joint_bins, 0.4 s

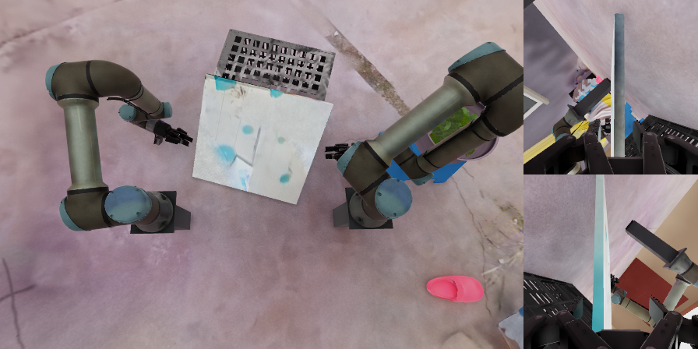R joints 35 -31 139 -127 -55 -118, 274 -298 248, 3 97 -25, -63 22 75, 88. L joints 96 -13 91 -92 -148 122, 384 356 146, -42 -90 -13, 66 -20 -73, 46. Camera -140 -5 1465, 25 0 -97, -2 -100 0

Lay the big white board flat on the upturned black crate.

133 131 131 121 133 130 255 125 130 129 123 125 126 133
